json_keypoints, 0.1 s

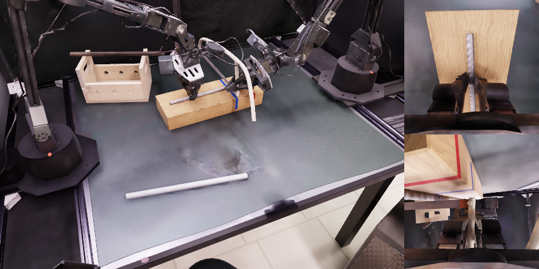R 49 -36 92, 12 94 -33, -98 16 9, 1. L 92 67 63, 0 -14 -99, 100 2 0, 9. Camera -619 305 596, 68 -26 -68, -36 -93 -1
{"right": {"points": [34.8, -148.2, 131.7, 59.6, -37.6, 90.7, 38.7, -34.3, 92.6]}, "left": {"points": [92.1, 83.2, 181.6, 107.0, 67.2, 62.7, 77.7, 66.7, 62.7]}}

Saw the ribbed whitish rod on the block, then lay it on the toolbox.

{"right": {"points": [21.6, -146.9, 132.2, 44.2, -35.8, 91.5, 24.5, -32.9, 93.3]}, "left": {"points": [93.7, 80.4, 178.4, 104.3, 63.4, 59.7, 84.3, 62.9, 59.7]}}
